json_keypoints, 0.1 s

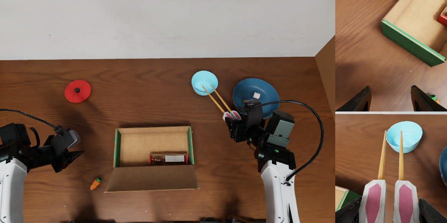R 363 -278 186, 74 32 -60, 26 -95 -19, 53. L 273 261 161, 38 -52 -76, -80 -59 1, 39. Camera 78 -32 896, 41 -2 -91, -2 -100 1
{"right": {"points": [275.1, -315.9, 258.0, 354.0, -243.2, 192.9, 372.8, -312.7, 179.3]}, "left": {"points": [228.0, 324.0, 252.8, 249.7, 244.0, 161.2, 297.2, 278.9, 160.9]}}

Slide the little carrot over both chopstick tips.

{"right": {"points": [291.5, -314.0, 297.5, 373.5, -264.3, 216.6, 374.3, -336.1, 205.9]}, "left": {"points": [228.1, 324.0, 252.7, 249.5, 243.7, 161.2, 297.5, 279.0, 160.8]}}
